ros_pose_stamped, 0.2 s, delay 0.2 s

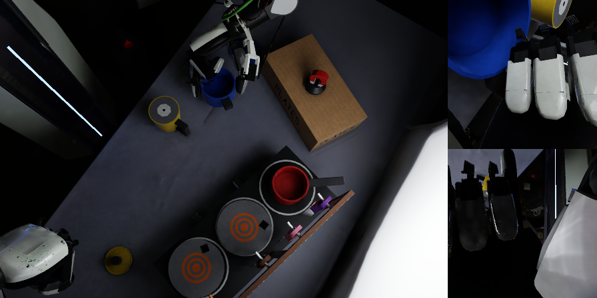R 320 -284 202, -43 -31 -85, -1 -94 35, 90, tips 39 129 71, 43 9 79, 22 74 7, 36 73 -8, 46 74 -26. L 318 214 57, 17 -19 -97, -77 -64 -1, 78, tips 45 -119 68, 44 -15 73, 24 -71 8, 36 -69 -6, 50 -67 -21. Camera 542 -80 833, -16 23 -96, 82 58 0
right_pose: {position: {x: 0.3203, y: -0.2844, z: 0.2023}, orientation: {x: 0.961, y: -0.045, z: -0.213, w: 0.172}}
right_gripper: {position: 0.0904}
right_thumb: {thumb_x: 0.0394, thumb_y: 0.1293, thumb_z: 0.0715}
right_index: {index_x: 0.0426, index_y: 0.0093, index_z: 0.0785}
right_middle: {middle_x: 0.0222, middle_y: 0.0745, middle_z: 0.0071}
right_ring: {ring_x: 0.0358, ring_y: 0.0733, ring_z: -0.0081}
right_little: {little_x: 0.0456, little_y: 0.0738, little_z: -0.0256}
left_pose: {position: {x: 0.3183, y: 0.2143, z: 0.0566}, orientation: {x: 0.898, y: -0.422, z: 0.120, w: 0.049}}
left_gripper: {position: 0.0784}
left_thumb: {thumb_x: 0.0446, thumb_y: -0.1193, thumb_z: 0.0683}
left_index: {index_x: 0.0441, index_y: -0.0146, index_z: 0.0728}
left_middle: {middle_x: 0.0237, middle_y: -0.0709, middle_z: 0.0078}
left_ring: {ring_x: 0.0364, ring_y: -0.0694, ring_z: -0.0061}
left_little: {little_x: 0.0498, little_y: -0.0667, little_z: -0.0208}

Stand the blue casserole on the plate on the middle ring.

right_pose: {position: {x: 0.3204, y: -0.2842, z: 0.2023}, orientation: {x: 0.961, y: -0.045, z: -0.213, w: 0.172}}
right_gripper: {position: 0.0949}
right_thumb: {thumb_x: 0.0394, thumb_y: 0.1290, thumb_z: 0.0715}
right_index: {index_x: 0.0428, index_y: 0.0098, index_z: 0.0785}
left_pose: {position: {x: 0.3399, y: 0.1984, z: 0.0677}, orientation: {x: 0.912, y: -0.381, z: 0.146, w: 0.035}}
left_gripper: {position: 0.0345}
